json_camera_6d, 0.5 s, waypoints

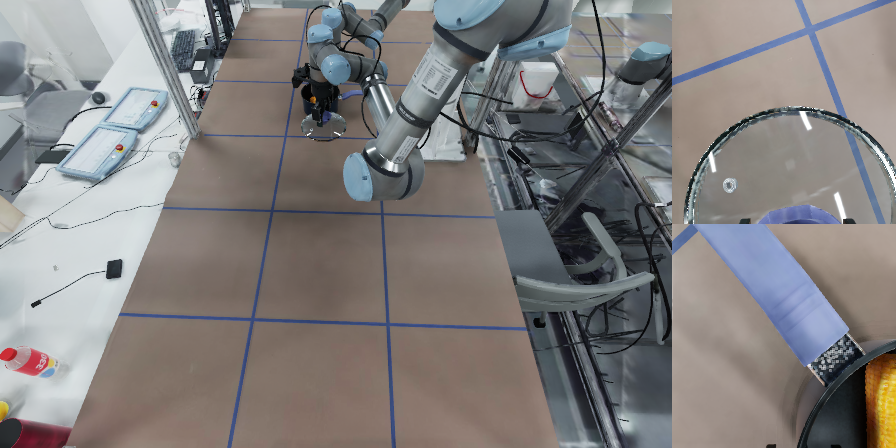R -17 -615 1572, 0 58 81, -69 59 -42, 40. L -47 -389 1286, 1 57 82, 38 -76 53, 63. Camera 1000, 0 -57 -82
{"right": {"position": [-0.017, -0.615, 1.572], "rotation": [0.720, 0.565, -0.403, -0.694, 0.588, -0.417], "gripper": 0.040}, "left": {"position": [-0.047, -0.389, 1.286], "rotation": [-0.926, -0.307, 0.221, 0.379, -0.759, 0.529], "gripper": 0.063}}

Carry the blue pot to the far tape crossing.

{"right": {"position": [-0.016, -0.612, 1.578], "rotation": [0.720, 0.569, -0.397, -0.694, 0.591, -0.411], "gripper": 0.000}, "left": {"position": [-0.047, -0.389, 1.286], "rotation": [-0.926, -0.307, 0.222, 0.379, -0.759, 0.530], "gripper": 0.022}}
